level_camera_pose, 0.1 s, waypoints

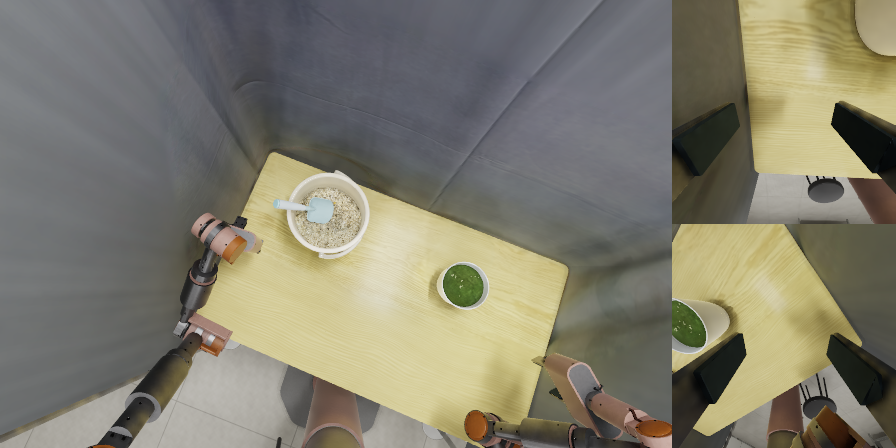R 489 870 -199, 2 100 6, 45 4 -89, 71. L -259 966 129, -1 100 3, 95 1 -31, 78. Camera 1117, 0 98 18, 100 0 0
R622717200502600506545504411071 L435741282499600503595501469078

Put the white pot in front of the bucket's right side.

R608723217503600504547502412058
